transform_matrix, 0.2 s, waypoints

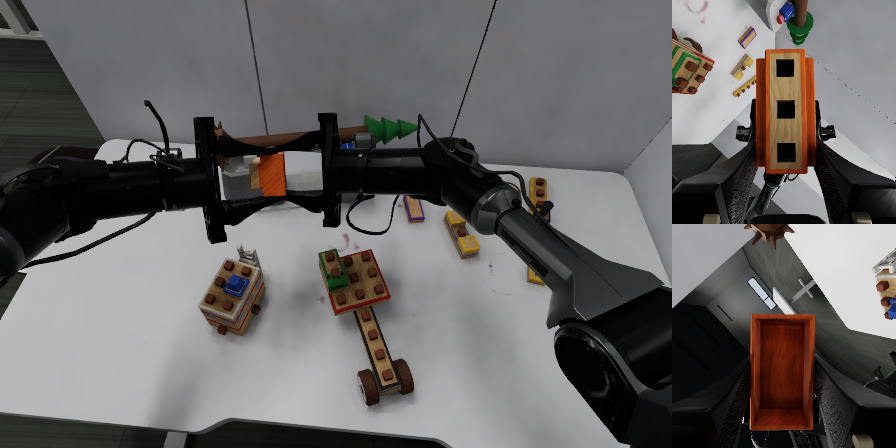R 381 106 281, 8 98 -21, -64 -11 -76, 52. L 350 113 306, 48 -83 -29, 64 11 76, 52. Camera 13 -10 697, 57 6 -82, 11 -99 0
right matrix: 0.762 -0.643 0.079 0.381 -0.193 -0.109 0.975 0.106 -0.618 -0.758 -0.207 0.281; gripper: 0.052
left matrix: 0.595 0.645 0.480 0.350 0.547 0.113 -0.829 0.113 -0.589 0.756 -0.286 0.306; gripper: 0.052

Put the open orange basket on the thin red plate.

right gripper: 0.011
left matrix: 0.597 0.643 0.480 0.350 0.546 0.113 -0.830 0.112 -0.588 0.758 -0.284 0.306; gripper: 0.064
